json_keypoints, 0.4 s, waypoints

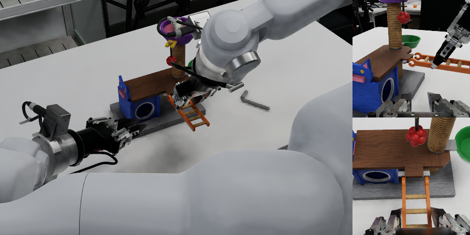R 501 -4 94, 50 -4 -87, -8 -100 0, 38. L 510 104 85, 25 -92 -31, -96 -27 0, 22. Camera -211 454 807, 64 -39 -66, -52 -85 0
{"right": {"points": [441.3, 0.0, 198.2, 503.4, 24.6, 94.3, 498.9, -33.5, 94.2]}, "left": {"points": [479.4, 214.3, 122.0, 489.8, 98.7, 85.3, 529.9, 109.8, 85.1]}}

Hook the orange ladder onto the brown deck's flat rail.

{"right": {"points": [445.0, 1.2, 198.8, 505.6, 6.9, 94.9, 504.1, -13.2, 94.9]}, "left": {"points": [479.5, 214.4, 121.9, 489.8, 98.8, 85.1, 530.1, 110.0, 85.0]}}
